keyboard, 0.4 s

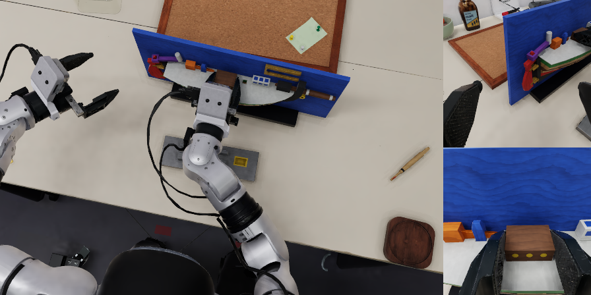R 6 800 347, 24 20 95, 97 1 -25, 39. L -214 763 341, 77 26 58, 61 -1 -79, 81. Camera 940, 0 96 26, 100 0 0

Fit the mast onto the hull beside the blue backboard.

R> r1 z15
